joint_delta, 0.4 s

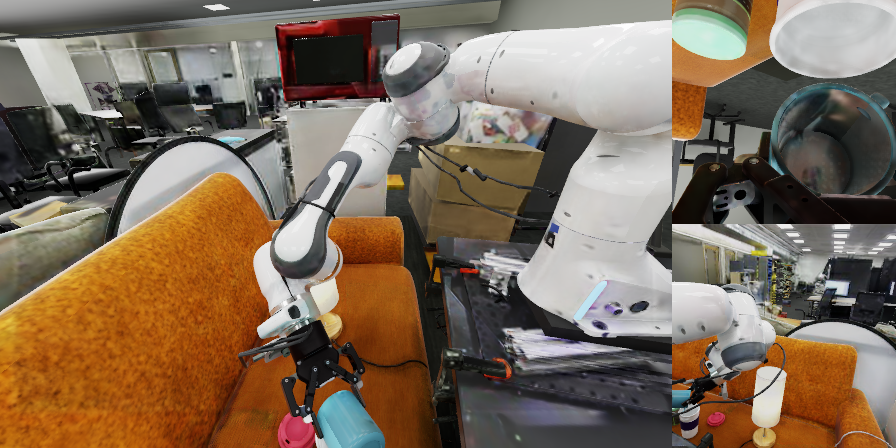R joints -46 85 46 -109 -24 125 -127, 361 206 220, -60 59 -54, -69 -72 -1, 80. Camera 293 443 718, 23 -86 -46, -97 -24 -4

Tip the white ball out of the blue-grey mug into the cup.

R584423481580455395465460
